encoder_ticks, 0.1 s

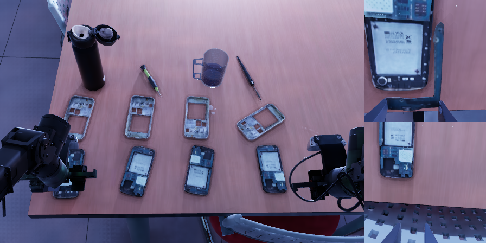R joints -19 69 59 -62 -6 -17, 245 -370 141, 30 0 -95, -2 -100 -1, 19. L joints -17 102 73 -57 2 -12, 317 198 51, 3 -7 -100, -8 -99 7, 46. Camera 1 4 868, 51 -10 -86, -10 -99 6
1830,2838,2725,1345,1977,1859,19,1855,3209,2884,1404,2074,1914,46

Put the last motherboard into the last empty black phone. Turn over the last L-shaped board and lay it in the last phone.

1821,2856,2742,1321,1997,1880,19,1849,3225,2889,1391,2048,1941,41
